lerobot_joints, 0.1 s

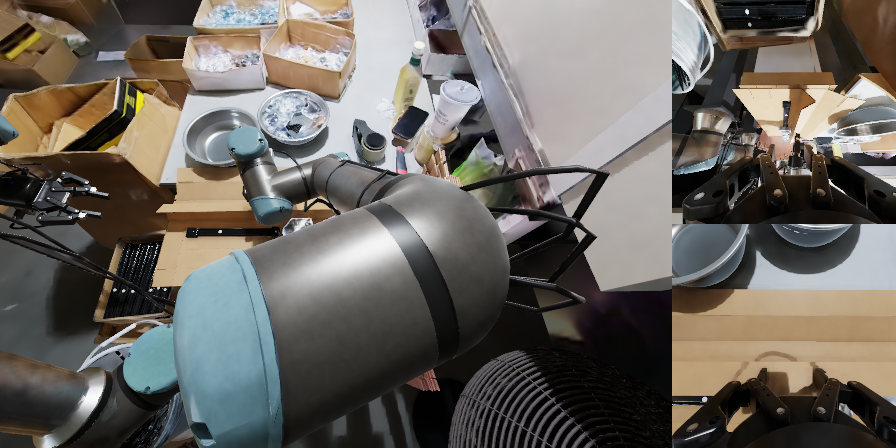R joints 110 -82 125 -140 -92 -159, 407 57 45, 12 0 -99, -2 -100 0, 80. L joints 131 -65 91 -62 -131 154, 352 469 160, -3 -89 -45, 100 -4 0, 50. Camera -8 -88 754, 43 -5 -90, -5 -100 3
{"right_j1.pos": 110.0, "right_j2.pos": -81.8, "right_j3.pos": 125.0, "right_j4.pos": -140.0, "right_j5.pos": -92.4, "right_j6.pos": -159.0, "right_grip.pos": 91, "left_j1.pos": 130.7, "left_j2.pos": -65.3, "left_j3.pos": 91.0, "left_j4.pos": -62.5, "left_j5.pos": -130.7, "left_j6.pos": 154.0, "left_grip.pos": 57}

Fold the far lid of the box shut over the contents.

{"right_j1.pos": 112.1, "right_j2.pos": -84.5, "right_j3.pos": 129.4, "right_j4.pos": -145.2, "right_j5.pos": -94.3, "right_j6.pos": -157.3, "right_grip.pos": 91, "left_j1.pos": 130.7, "left_j2.pos": -65.3, "left_j3.pos": 91.0, "left_j4.pos": -62.5, "left_j5.pos": -130.7, "left_j6.pos": 154.0, "left_grip.pos": 57}
